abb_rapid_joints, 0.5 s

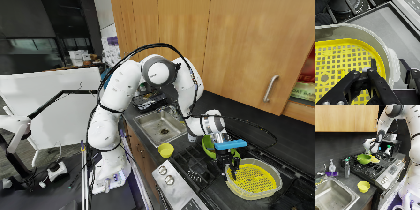R joints -15 33 -8 -116 -61 132 -36, 477 -342 129, -24 -65 -72, -90 42 -9, 40. Camera 3 -529 763, 40 79 -46, 88 -47 -5
MoveAbsJ [-15.2,32.9,-7.6,-116.5,-60.5,131.5,-35.7], vmax, fine, tool0;
g_MoveTo 39.6;

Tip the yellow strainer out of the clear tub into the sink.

MoveAbsJ [-15.1,32.7,-7.7,-116.8,-60.5,131.5,-35.6], vmax, fine, tool0;
g_MoveTo 0.0;
